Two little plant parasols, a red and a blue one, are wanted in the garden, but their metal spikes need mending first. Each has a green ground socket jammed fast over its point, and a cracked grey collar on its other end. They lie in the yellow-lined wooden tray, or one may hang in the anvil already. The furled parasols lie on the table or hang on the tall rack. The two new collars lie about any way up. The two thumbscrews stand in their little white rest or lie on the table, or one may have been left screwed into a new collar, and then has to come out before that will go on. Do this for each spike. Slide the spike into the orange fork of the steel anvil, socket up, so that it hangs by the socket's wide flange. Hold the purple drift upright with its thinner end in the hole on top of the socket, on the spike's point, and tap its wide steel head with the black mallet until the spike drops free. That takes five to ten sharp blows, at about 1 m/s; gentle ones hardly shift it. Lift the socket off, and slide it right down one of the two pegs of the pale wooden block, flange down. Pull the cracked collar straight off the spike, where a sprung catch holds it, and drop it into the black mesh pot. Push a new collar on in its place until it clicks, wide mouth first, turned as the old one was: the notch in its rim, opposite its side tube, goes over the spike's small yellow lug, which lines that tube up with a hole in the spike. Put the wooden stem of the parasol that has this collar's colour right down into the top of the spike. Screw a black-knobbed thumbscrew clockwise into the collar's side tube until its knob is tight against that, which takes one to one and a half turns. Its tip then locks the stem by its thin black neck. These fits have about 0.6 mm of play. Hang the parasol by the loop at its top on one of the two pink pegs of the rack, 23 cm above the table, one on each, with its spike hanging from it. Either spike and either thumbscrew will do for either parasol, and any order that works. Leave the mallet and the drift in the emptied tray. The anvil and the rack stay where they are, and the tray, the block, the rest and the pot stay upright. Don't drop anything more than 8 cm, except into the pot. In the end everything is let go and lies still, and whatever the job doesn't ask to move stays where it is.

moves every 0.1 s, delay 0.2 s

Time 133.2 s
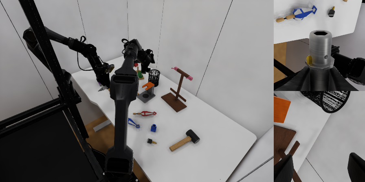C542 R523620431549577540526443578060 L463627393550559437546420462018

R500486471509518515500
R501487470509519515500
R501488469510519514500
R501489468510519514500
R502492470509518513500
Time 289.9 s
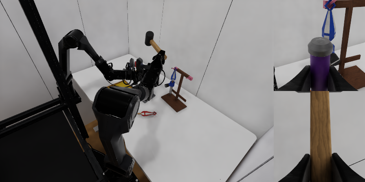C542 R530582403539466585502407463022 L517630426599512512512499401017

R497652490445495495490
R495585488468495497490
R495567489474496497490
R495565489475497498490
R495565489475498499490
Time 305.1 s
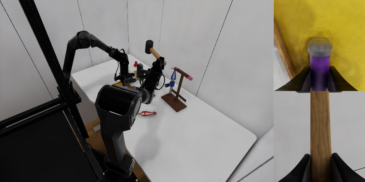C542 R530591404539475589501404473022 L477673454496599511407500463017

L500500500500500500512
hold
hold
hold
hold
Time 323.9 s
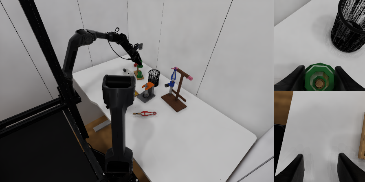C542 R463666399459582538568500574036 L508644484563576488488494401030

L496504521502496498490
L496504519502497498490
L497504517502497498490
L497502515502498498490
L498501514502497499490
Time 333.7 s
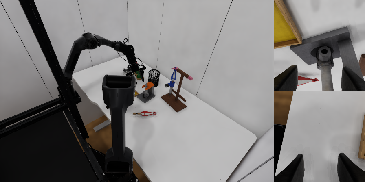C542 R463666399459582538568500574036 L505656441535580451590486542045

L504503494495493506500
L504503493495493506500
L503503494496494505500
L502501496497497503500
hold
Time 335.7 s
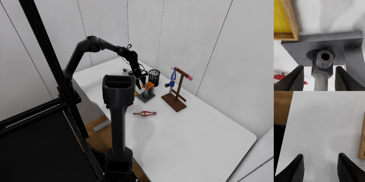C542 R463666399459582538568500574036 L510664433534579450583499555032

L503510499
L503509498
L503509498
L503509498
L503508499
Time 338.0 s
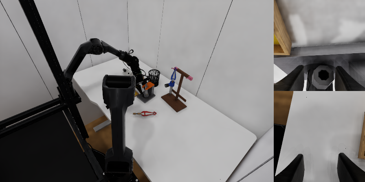C542 R463666399459582538568500574036 L512670430536580451582497557026

L499500500499500500482
L499500500499500500482
R503491495498505504500 L495497495
R506482490497510507500 L491495491
R507476486494515511500 L487495488
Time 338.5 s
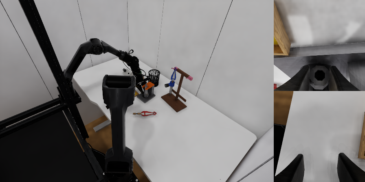C542 R463666399458582539568500573036 L512670430536580451582497557020

R509475484493517512500 L486495486
R509478484492518512500 L486494485
R510480483492518512500 L486493485
R510482485491517512500 L486490485
R510483485491517511500 L485486485501501498490
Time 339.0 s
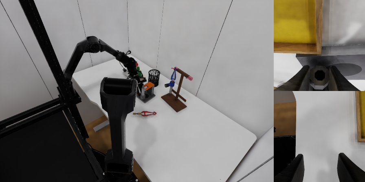C542 R465657394456579542579512560036 L507670425535580451582499557020

R510483487491517511500 L487482487502503496490
R510484487492518511500 L488479489502504495490
R510483489492518512500 L489478492503506494490
R510483490492518512500 L489478493503507493490
R509482491492518513500 L489477494504508492490
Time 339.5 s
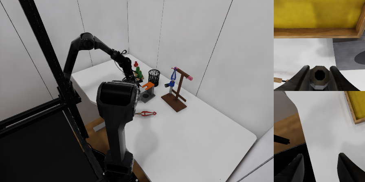C542 R469648388455577545589532533036 L499666419535580451584496554020

R508481492493518514500 L489477494504508492490
R508480493493518514500 L486472492505510489490
R507479494493518515500 L483468490506512486490
R506476495494518516500 L482465489508514484490
R506475496495518516500 L484464489508514482490
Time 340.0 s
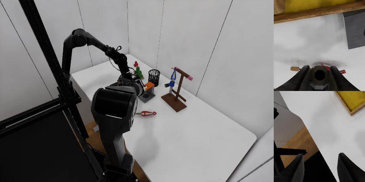C542 R472640385454573550587550507036 L494657416537579451589484543020

R505473497495518517500 L486463491508514482490
R504471498496518518500 L488463491509513481490
R503470498496517519500 L491462492509513481490
R503468499497516519500 L492462492509513480490
R503465500498515520500 L495463493509511481490
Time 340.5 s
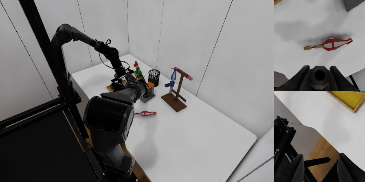C542 R474629383452567557572567483036 L487644412546574452589459522020

R502463502499515520500 L496464493508511482490
R502460503500514520500 L498464494508510482490
R502458504500514520500 L499464495509509482490
R502457504500513521500 L499463495509509482490
R501457504500512521500 L499462495509508482490
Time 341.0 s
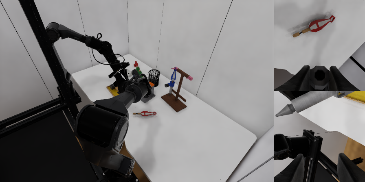C542 R474618382450557565550580468036 L485631410555568452579439504020

R501458504500511521500 L499459495509508481490
R501459504500510521500 L498456495509508480490
R501461506499509521500 L497454495510507478490
R502464508498508521500 L496452494510507478490
R502470510496507518500 L495457495509506480490
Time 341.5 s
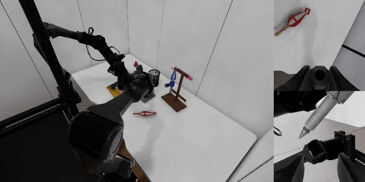C542 R474603383447544573519590460036 L484617408565560453562422486020

R503477511496506515500 L495465496507504483490
R503484511496505512500 L495471497506502486490
R502489510497504509500 L496476498505501489490
R502491508498503507500 L497482499503501492490
R502493507499502505500 L498485500502501493490
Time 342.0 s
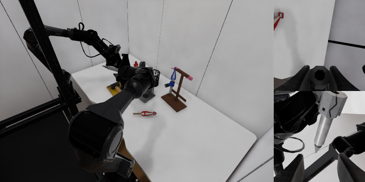C542 R475593386446535576493589454036 L482603406574547453538412472020

R502494507500501503500 L497486500502501493490
R502495507 L496486500502500493490
R502495506500501502500 L496486500502500493490
R502496506 L497486501503499494490
R502496505 L498488501502499495490
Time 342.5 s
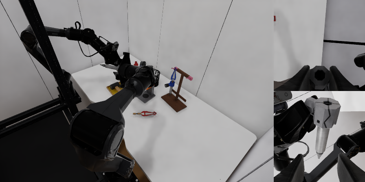C542 R475592387446535577488587452036 L480599405577543453531410468020

R502496505 L499491501501499496490
R502497504 L500494501
R501498503 L500495501
R501499502 L501494502
L501494501
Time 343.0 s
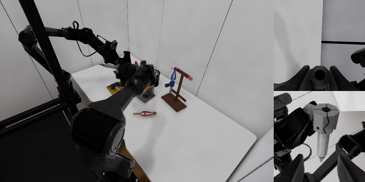C542 R475591388446534577487587452036 L479597405578541453528410467020

L501494501
L500495501
L500496501
L501497501
L501498501
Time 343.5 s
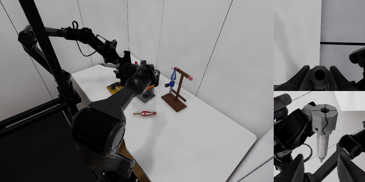C542 R475591389446534577487587452036 L479596405579540454527410467020

hold
hold
hold
hold
hold
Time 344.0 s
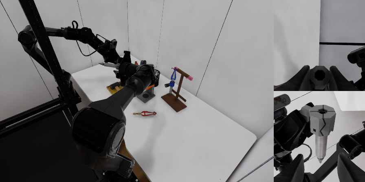C542 R475591389446534577487587452036 L479595405579540454526409467020

hold
R493505509501502500500
R487508516502503500500
R486511518502504500500
R489513517501503500500
R492512514
R493510512
R494509509
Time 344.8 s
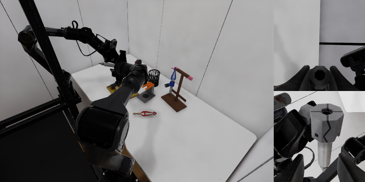C542 R470592395447531579485588455036 L480595405579540454526409466020

R495507508
R496506507
R496504507
R496503507
R497502506
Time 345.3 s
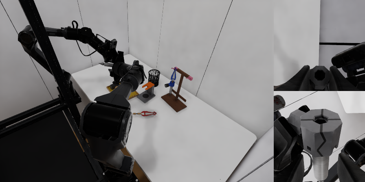C542 R467595399447532579484587454036 L480595405579540454526409467020

R499501504
hold
hold
hold
hold
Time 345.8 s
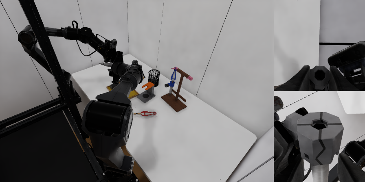C542 R466596400448532579484587454036 L480595405579540454526409467020

R501500500501500499464
R500500500501500499464
R500500500501500500480
R500500500500500500483
R500501499500500500484
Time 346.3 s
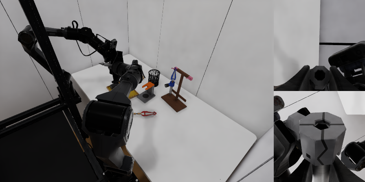C542 R467596400448532579485588455018 L480595405579540454526409466020

R500501499500500500484
R495499497500498501490 L502502502500499501490
R490497495500496501490 L504502505500497500490
R490497495500496501490 L503502505
R487496494501495502490 L505503506500497500490
R484495492501494502490 L507503508501496500490
R482494491501493502490 L508504510501495500490
R482495491501493502490 L508504509501495500490
R480494490501492502490 L510504511501495500490
R479493489501491503490 L512505512501494500490
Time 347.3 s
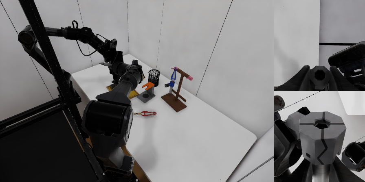C542 R467596401448531579485588455018 L480595405580540454526409466020

R480493489501492503490 L514505512501495500490
R487494491500494502490 L513503511502495499490
R491495492500496501490 L511503511502496499490
R494495494500497501490 L506501507502497499490
R495496494 L503500504
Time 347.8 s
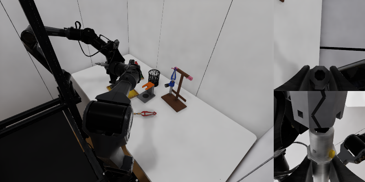C542 R462595399443530577486588455018 L483597407581540456528409468020

R496496495 L502500504
R496497496 L502500504
R498498497 L502500503
R499498499 L501500502
L501500502
